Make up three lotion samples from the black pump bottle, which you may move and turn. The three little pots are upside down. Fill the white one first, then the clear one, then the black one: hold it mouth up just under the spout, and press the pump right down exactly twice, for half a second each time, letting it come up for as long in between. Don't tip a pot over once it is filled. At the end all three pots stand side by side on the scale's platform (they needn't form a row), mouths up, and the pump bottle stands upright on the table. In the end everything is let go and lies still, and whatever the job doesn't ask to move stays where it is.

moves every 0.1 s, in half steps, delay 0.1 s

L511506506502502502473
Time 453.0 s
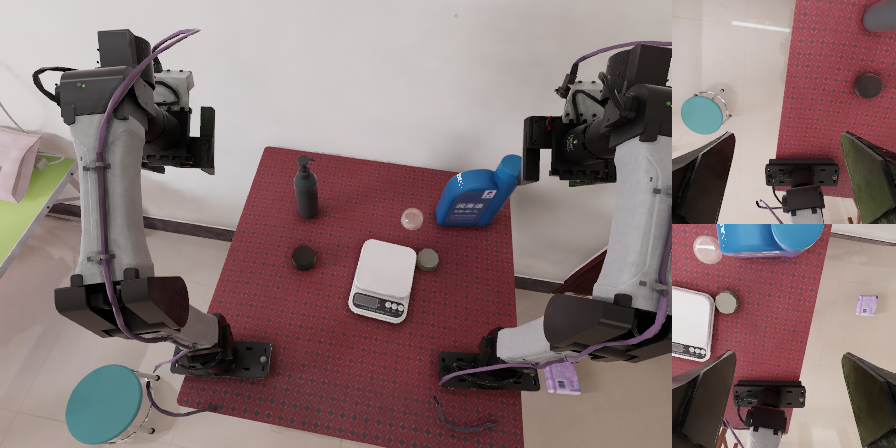C560 R595635351503586551600498497087 L435637356503587549600499496087

L522510510507502505473
L552524522516504509484
L574524530529504512500
L601522532546502513500
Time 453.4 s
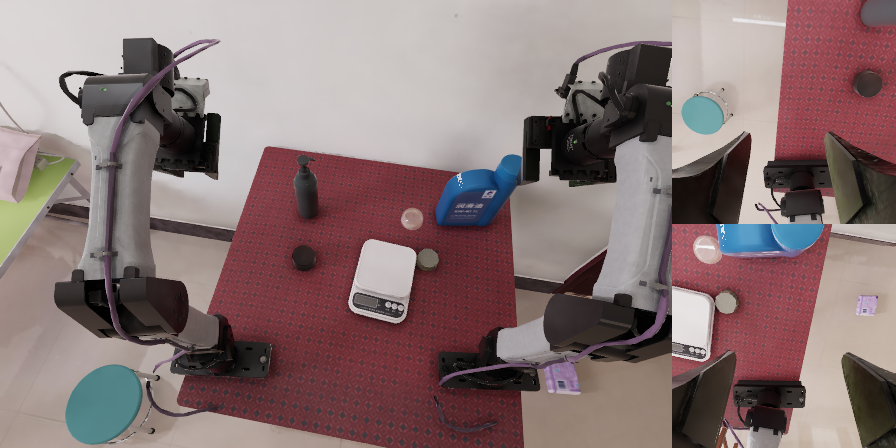C560 R595635351503586551600498497087 L443644357504588547599502489060

L612518540557498511500
L620516547566494503500
L620514557572490493500
L608508578574488483500
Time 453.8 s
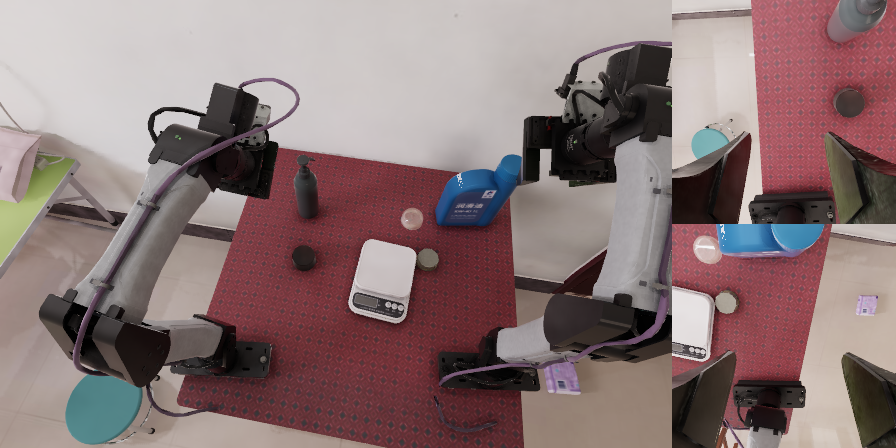C560 R595635351503586551600498497087 L464654359504578563597511480060

L601498594574488474500
L584482609571488469500
L573472616566490466500
L557466600555494470500
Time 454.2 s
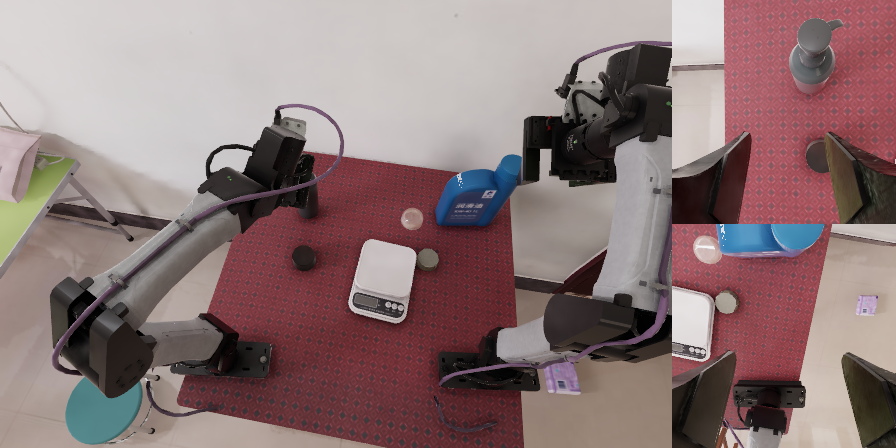C560 R595635351503586551600498497087 L476661367508561579598510483060

L545468581544496477500
L531464553533496483500
L519464535526496487500
L513470522518498490500
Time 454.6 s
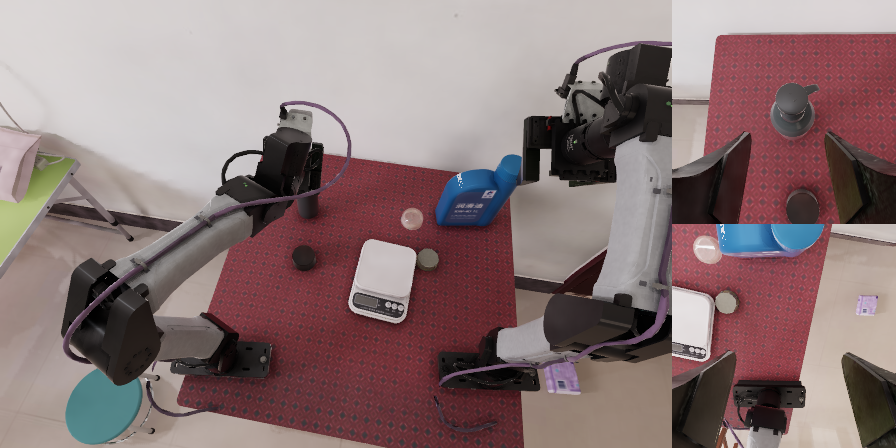C560 R595635351503586551600498497087 L482660377511547587599503485060

L507480513513498493500
L506484509509498496500
L506486509509498496500
L504488507507498496500
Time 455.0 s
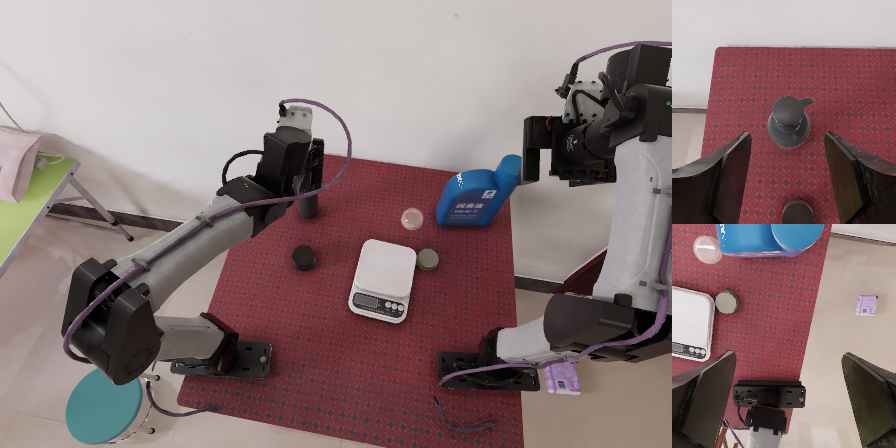C560 R595635351503586551600498497087 L483658379512543590599502486060

L503492505
L500496502
hold
hold
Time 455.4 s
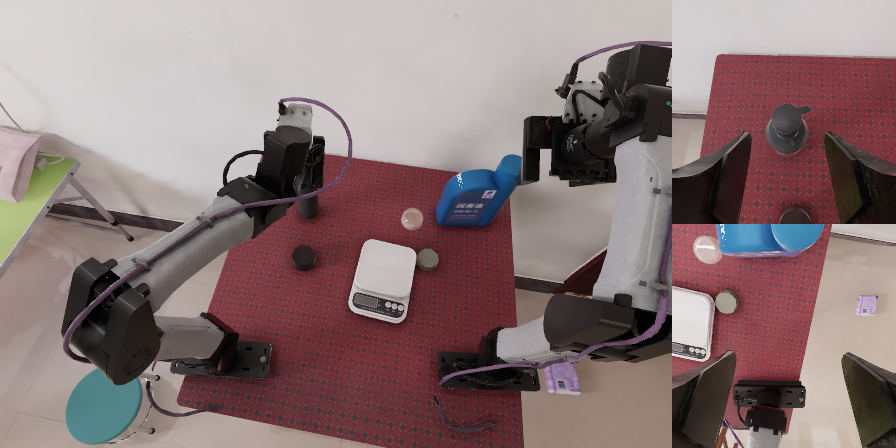C560 R595635351503586551600498497087 L483657380512540591599501487060

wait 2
L500510502
L501518506
L501538516
L503554524
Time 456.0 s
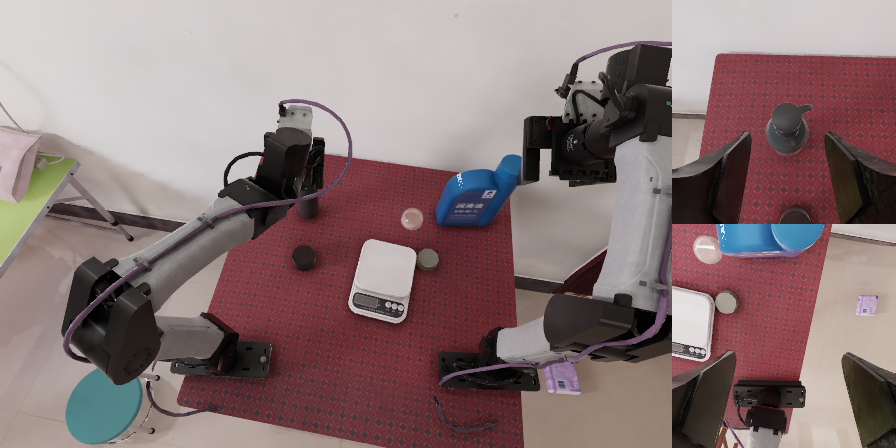C560 R595635351503586551600498497087 L483658380512540591599501487060

L504562530
L505558534
L504540538
L506528538505504497500
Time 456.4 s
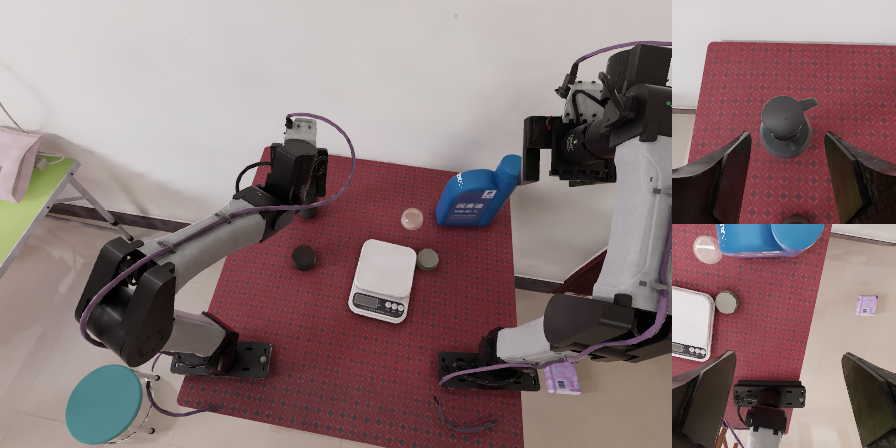C560 R595635351503586551600498497087 L484670383510543590599502488060

L508512527505504497500
L506502517504506499500
L502496510502506500500
L502500508
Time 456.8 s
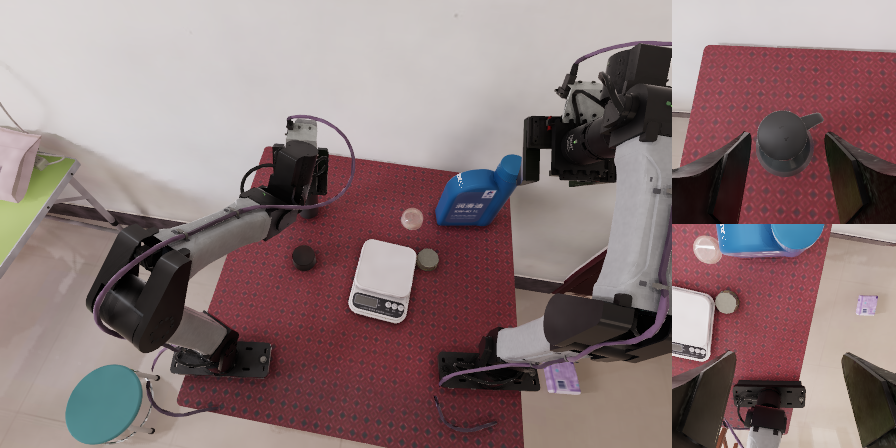C560 R595635351503586551600498497087 L484672386510541591599501489060

L499502506
L499502506
L501502504500504502460
L503502504500504502460
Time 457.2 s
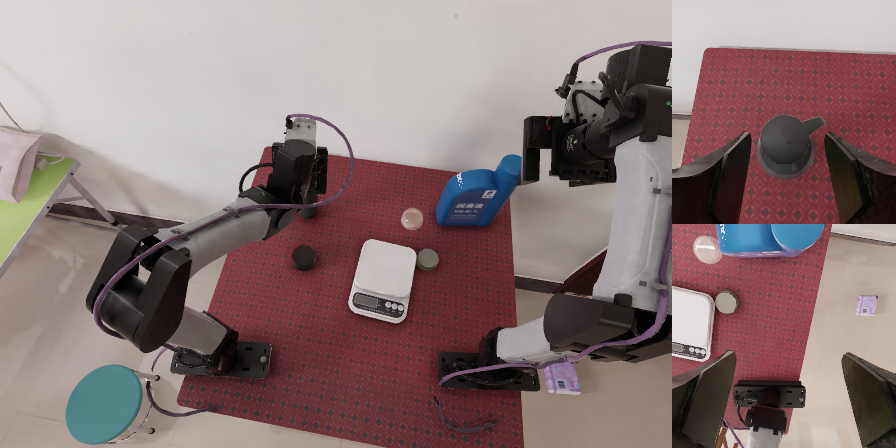C560 R595635351503586551600498497087 L484672386511540591599501488053

L502502502500502500465
L502502500498500500484
L500502500498500500484
L500502500498500500485
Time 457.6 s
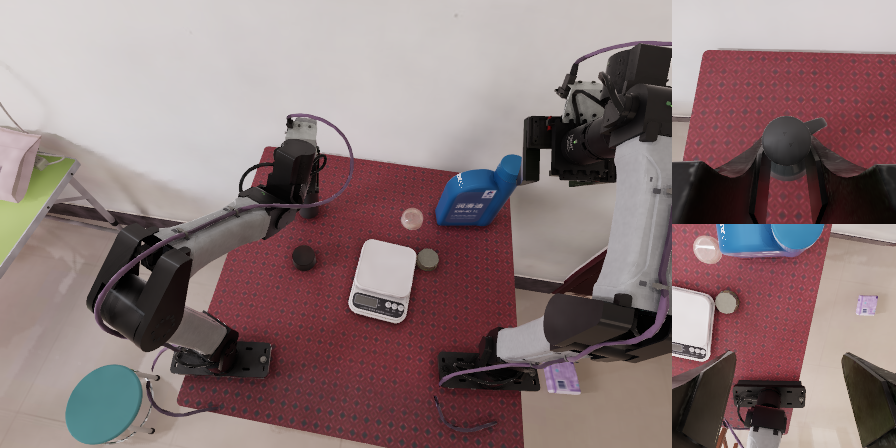C560 R595635351503586551600498497087 L484672387512540591599501487026

L500494498
L499484496
L496464493
L496442489498502500490
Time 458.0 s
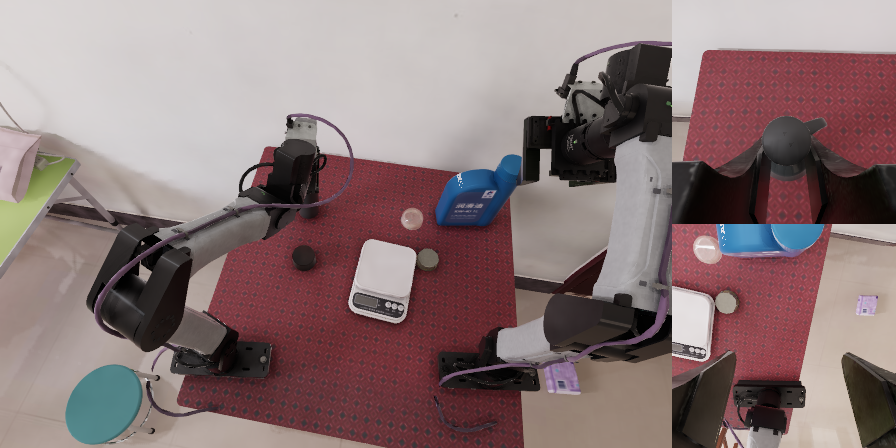C560 R595635351503586551600498497087 L484672387512540591599501487026

L490426490500512500490
L484410493504522499490
L476408505509540496490
L479406515515556495490
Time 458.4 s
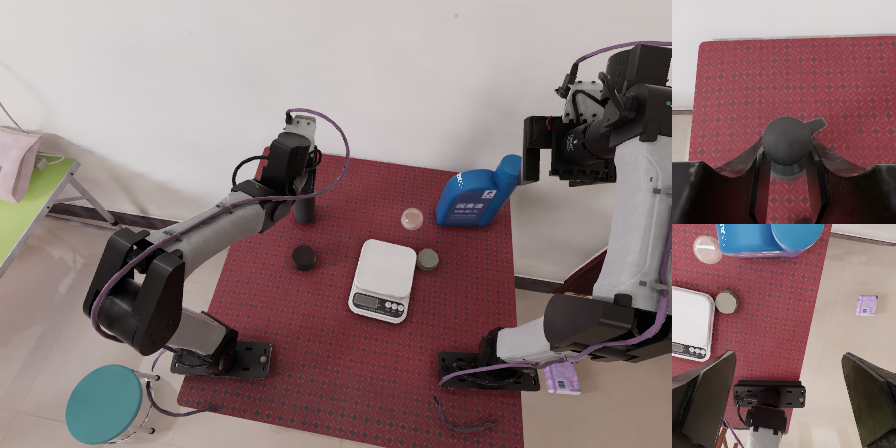C560 R595635351503586551600498497087 L481672385518549585598502478026

L485412526519572492490
L495414527521584492490
L509422525523588491490
L519440523523586493490
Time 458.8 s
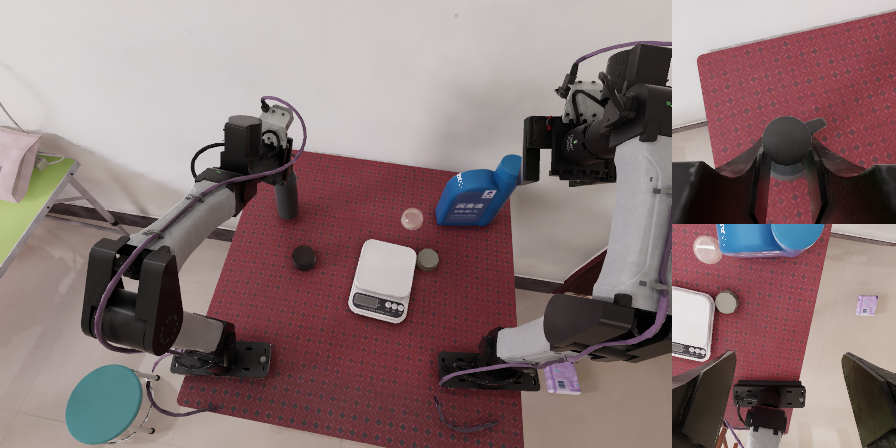C560 R595635351503586551600498497087 L473669389539549578590499456026

L529470510519570494490
L529488502515556495490
L530478498515538495490
L525462501517526494490
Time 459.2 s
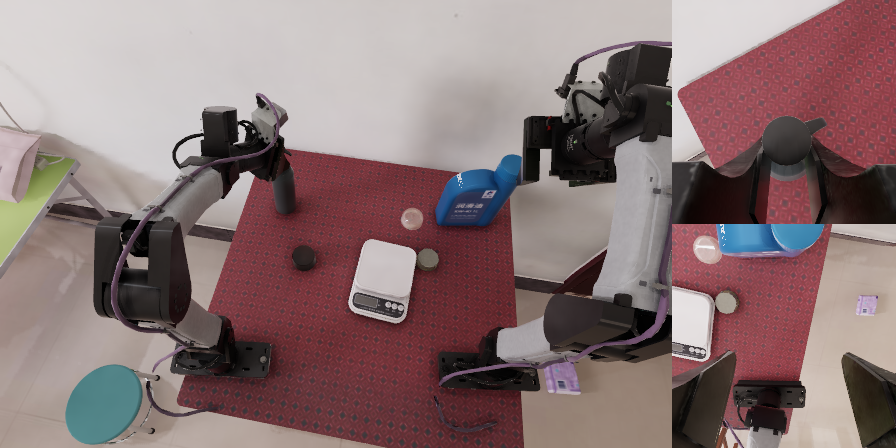C560 R595635351503586551600498497087 L474672392560547564574498433026

L519458502515516495490
L515458505513512495490
L513458505513508495490
L512458508513508495490
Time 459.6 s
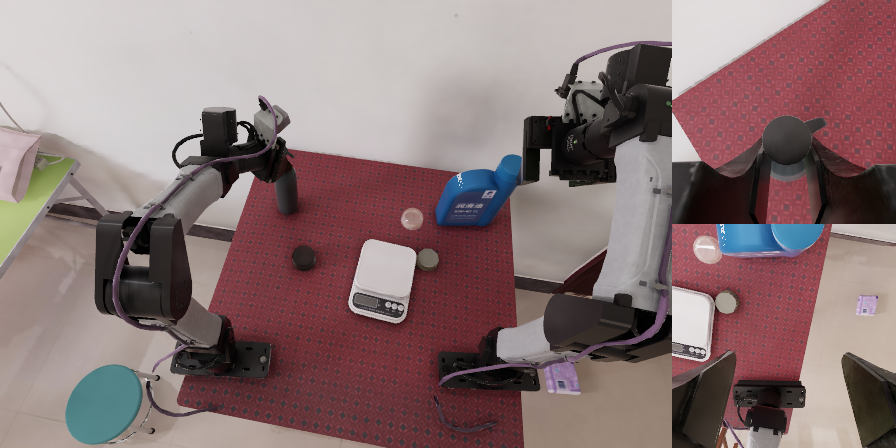C560 R595635351503586551600498497087 L475672391565546561569498428026

L510460508511506496490
L506462509512504498490
L504466509512502498490
L501476506508500498490
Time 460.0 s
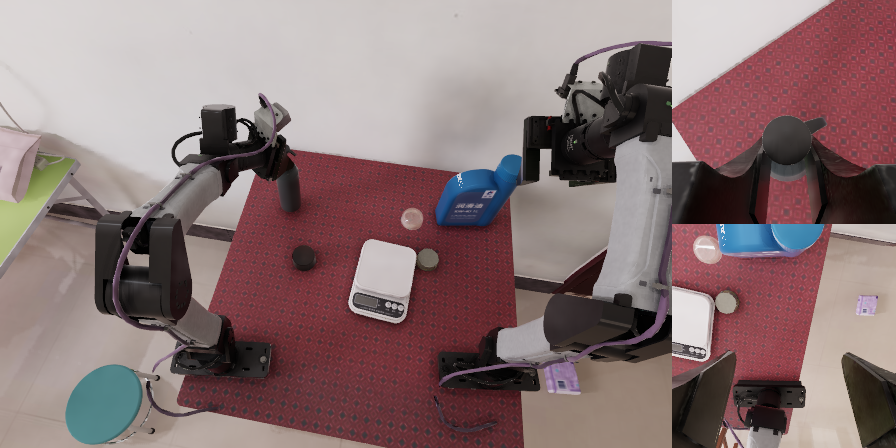C560 R595635351503586551600498497087 L477669391567543560567499426026

L499482504506500499490
L499484504506498499490
L499484504506498501490
L498486502
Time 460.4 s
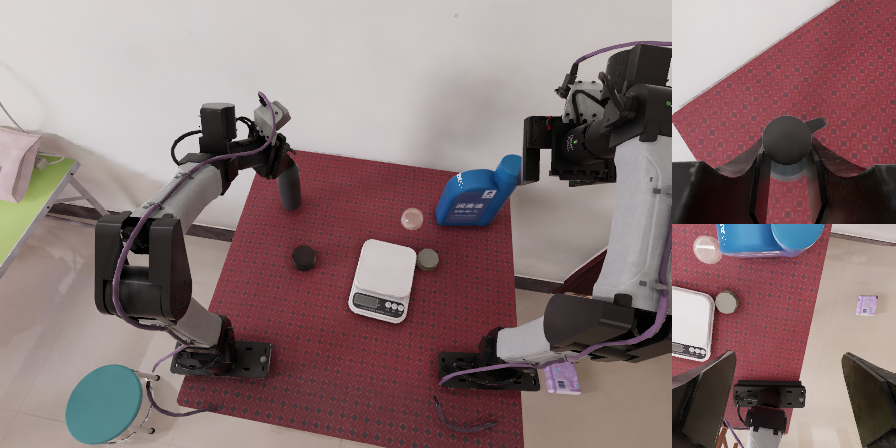C560 R595635351503586551600498497087 L477668392568542560567499426026

L498488502
L498490502
L498494502
hold
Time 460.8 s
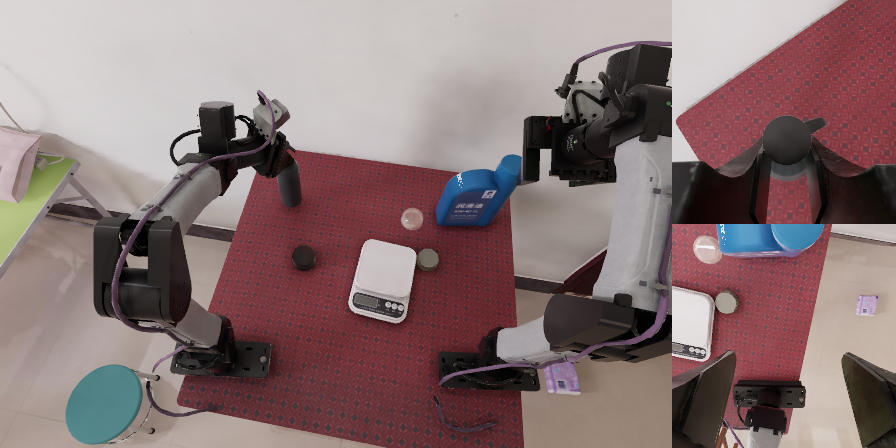C560 R595635351503586551600498497087 L477667392568541561567501426026

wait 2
L498506500
L500512500
L500522500
L500534500
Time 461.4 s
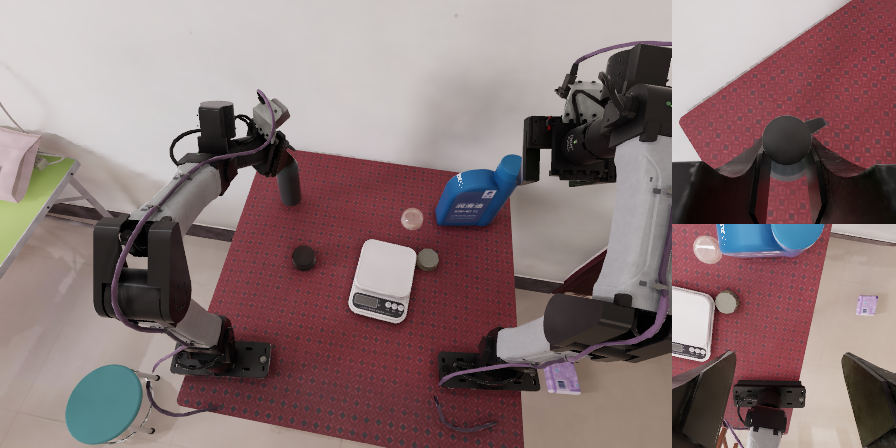C560 R595635351503586551600498497087 L477666393567540562567502426026

L499544496
L500556492494500499490
L500558490490500500490
L500554490488500500490
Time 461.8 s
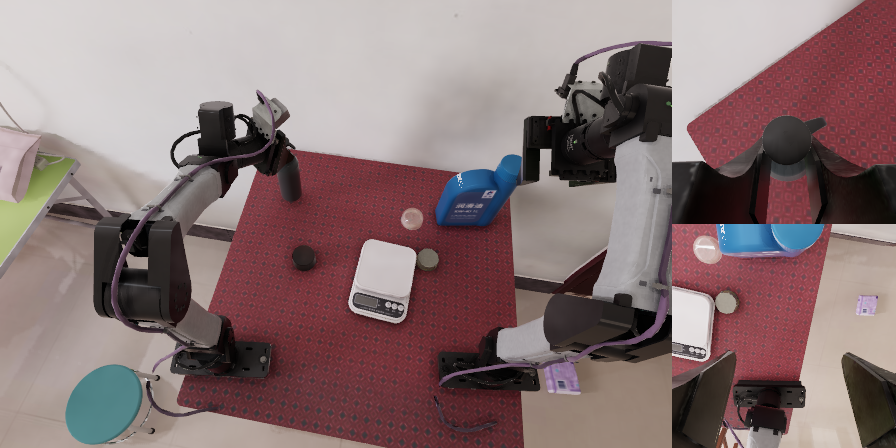C560 R595635351503586551600498497087 L477666394567538564567505426026

L500548490488500500490
L500550490488500500490
L500550490488500500536
L500550490488500500536
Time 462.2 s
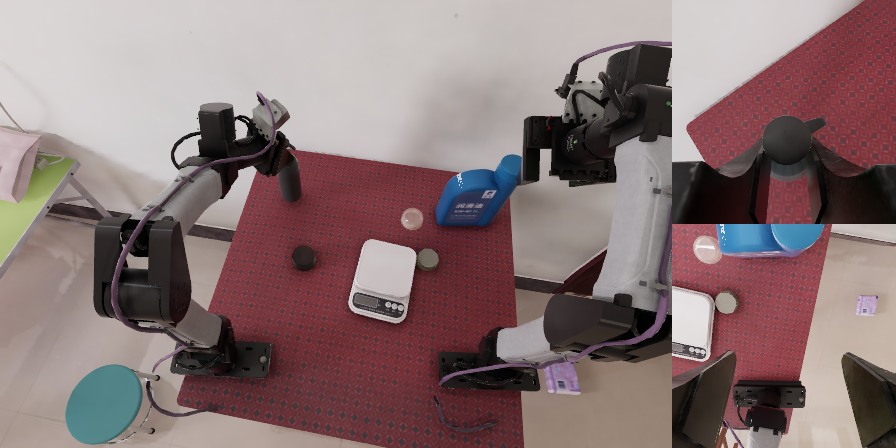C560 R595635351503586551600498497087 L477666394567537564567505426030

L500550488485500499527
L501554484482500500500
L500554482480500500500
L501542485484500499500
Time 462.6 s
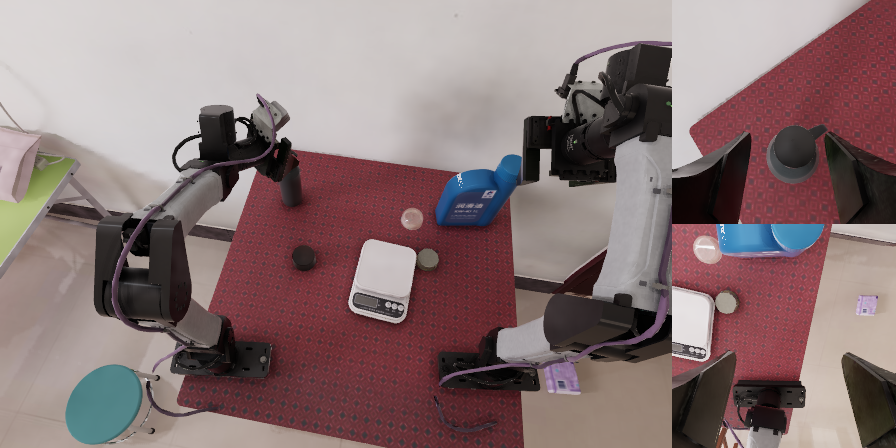C560 R595635351503586551600498497087 L477668394567537564567506426061

L500528488488500500500
L494512483490500500500
L487502478492500500500
L470490461494500499500
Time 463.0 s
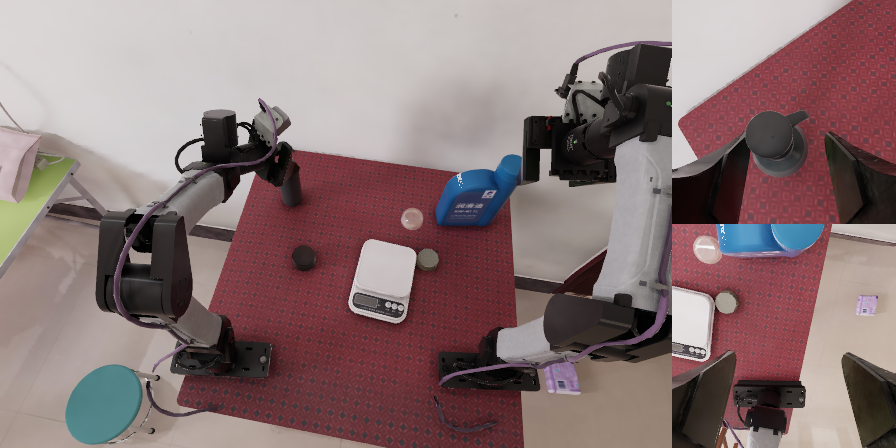C560 R595635351503586551600498497087 L477672393567540562567503426061

L454474446
L460462423499504504516
L475454407502510508516
L515476385497518515510
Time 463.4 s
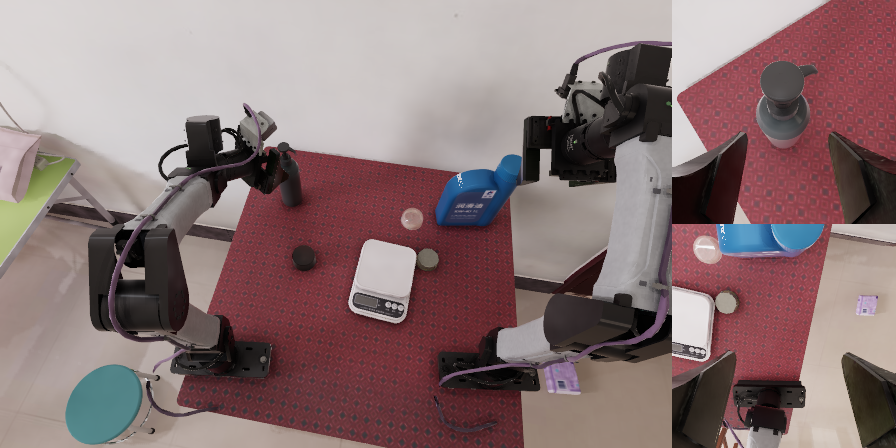C560 R595635351503586551600498497087 L470670387566542563569500428072

L542506369490522520500
L573534360485524526500
L591548359482524532500
L598554380483522536500
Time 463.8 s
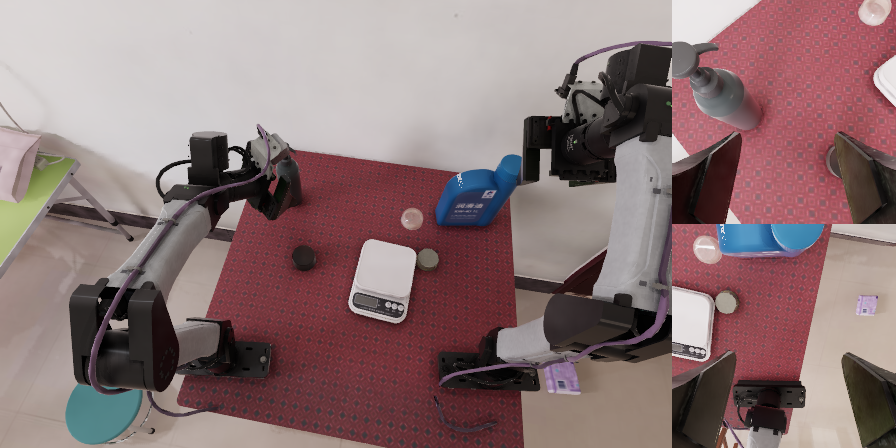C560 R595635351503586551600498497087 L480670368570548552559503419077

L597554404483516538500
L604556442484510540500
L612558469482508542500
L622550499486506542500
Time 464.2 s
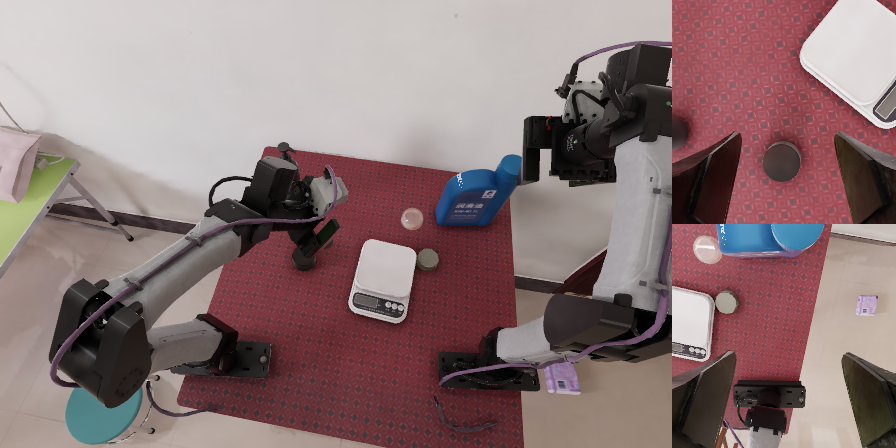C560 R595635351503586551600498497087 L502680350569565532540504408077

L632532518492506538500
L633524520495508536500
L630524514495510534500
L614528507493510534500
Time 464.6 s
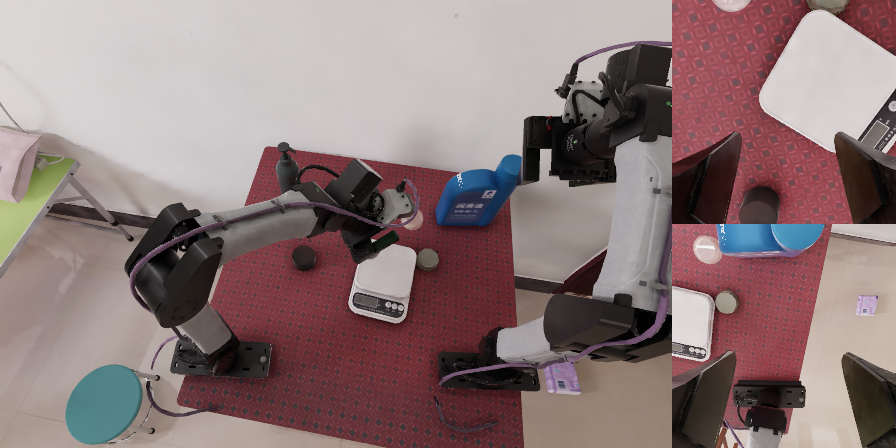C560 R595635351503586551600498497087 L527689349558579519528503404077

L600530502491512535500
L586528499491510535500
L572528493491510535500
L555524491492510532500
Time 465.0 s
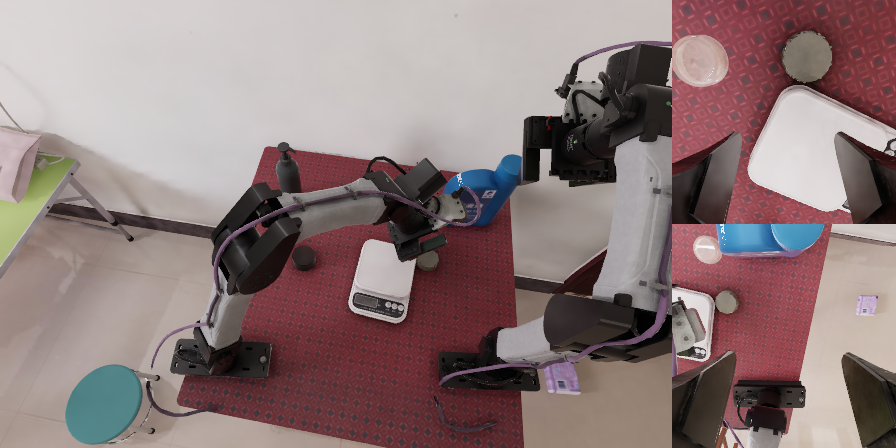C560 R595635351503586551600498497087 L549694351550586511518502402077

L545524489492510532500
L531528490492510530500
L522534489492508530500
L505544487494508528500
